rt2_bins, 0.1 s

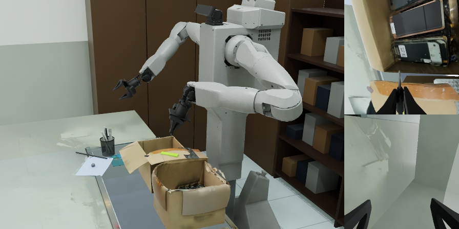R 505 -493 286, 87 -2 -49, 49 0 87, 71. L 412 228 300, 37 -17 -91, -89 22 -40, 9. Camera 988 1747 974, -33 -88 -34, -93 36 0

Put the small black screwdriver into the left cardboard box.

0 128 128 128 128 128 128 52 126 138 126 128 130 130 252
